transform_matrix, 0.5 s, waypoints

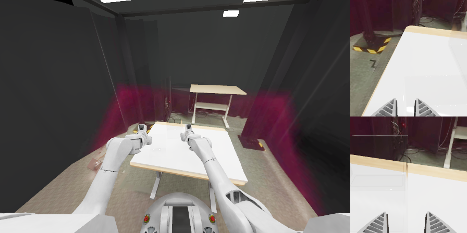R 580 -51 86, 84 9 -53, 10 -99 -1, 45. L 488 240 120, 79 5 -61, 6 -100 -1, 21. Base. Camera -117 27 664, 87 0 -50, 0 -100 0
right matrix: 0.526 0.100 0.845 0.580 0.048 -0.995 0.088 -0.051 0.849 -0.006 -0.528 0.086; gripper: 0.045
left matrix: 0.612 0.059 0.788 0.488 0.030 -0.998 0.051 0.240 0.790 -0.007 -0.613 0.120; gripper: 0.021
base: 0.000 0.000 0.000

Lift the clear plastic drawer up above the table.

right matrix: 0.527 0.101 0.844 0.580 0.049 -0.995 0.088 -0.051 0.849 -0.005 -0.529 0.085
left matrix: 0.616 0.055 0.786 0.488 0.034 -0.998 0.043 0.238 0.787 0.000 -0.617 0.119; gripper: 0.040
